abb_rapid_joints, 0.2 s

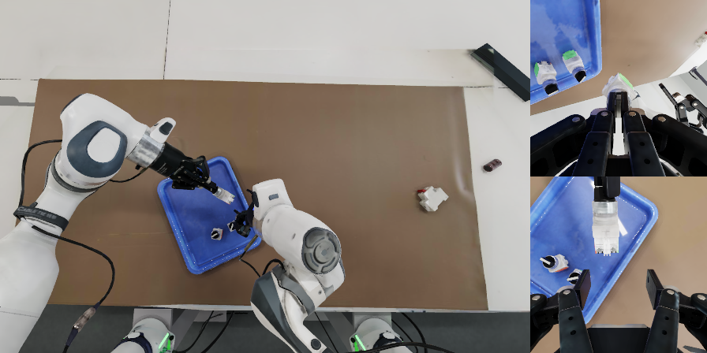R joints 28 3 14 -122 15 153 -28, 479 52 187, 26 41 -88, 85 -52 1, 62. L joints -14 16 2 -99 -46 91 -15, 522 145 193, -40 -67 -63, 44 -74 51, 7. Camera 448 7 870, 15 -2 -99, 1 -100 2
T_ROB_R: MoveAbsJ [28.1,3.3,13.9,-122.0,14.9,153.4,-28.0], vmax, fine, tool0;
T_ROB_R: g_MoveTo 61.5;
T_ROB_L: MoveAbsJ [-13.6,16.2,2.1,-99.1,-46.2,90.9,-14.8], vmax, fine, tool0;
T_ROB_L: g_MoveTo 7.3;

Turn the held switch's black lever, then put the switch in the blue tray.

T_ROB_R: MoveAbsJ [27.3,-6.9,12.7,-130.3,20.5,150.4,-33.9], vmax, fine, tool0;
T_ROB_R: g_MoveTo 62.1;
T_ROB_L: MoveAbsJ [-17.6,12.0,2.4,-102.8,-35.0,100.6,-19.0], vmax, fine, tool0;
T_ROB_L: g_MoveTo 0.0;
